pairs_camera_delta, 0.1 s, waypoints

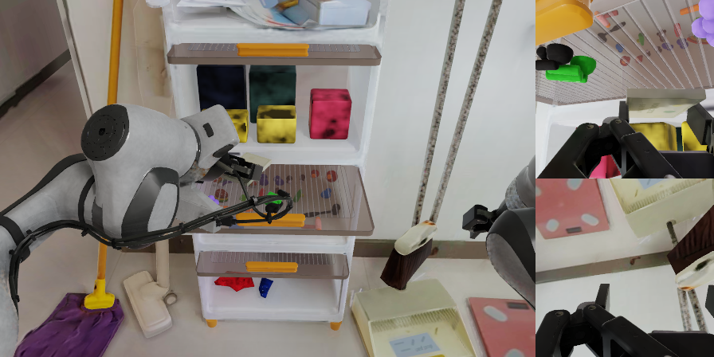R 427 111 795, 14 44 89, -96 -15 23, 89. L -47 -20 806, 41 10 91, -86 -27 42, 59. Camera 947, 0 -83 -56

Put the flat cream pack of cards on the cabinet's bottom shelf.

R: position x=+0 y=+0 z=+0 rotation rx=+0.3 ry=+0.2 rz=-0.2 grip=+1 | L: position x=-4 y=-7 z=-1 rotation rx=-0.1 ry=-1.0 rz=+0.3 grip=-40
